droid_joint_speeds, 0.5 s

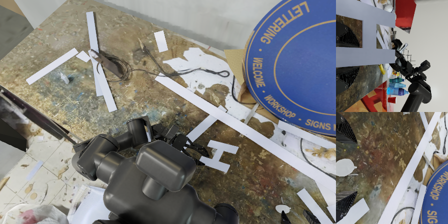R joints 38 -23 -70 -126 -9 36 87, 230 -509 112, 65 40 -64, 53 -85 0, 83. L joints 2 33 -28 -139 20 29 -48, 242 -96 143, -4 -99 -13, -100 4 0, 34. Camera -52 -77 1133, 38 21 -90, 48 -87 0

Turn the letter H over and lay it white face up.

[0.00, 0.00, 0.00, 0.00, 0.00, 0.00, 0.00, 0.20, -0.60, -0.21, -0.66, -0.09, -0.37, 0.98, 0.16, 1.00]
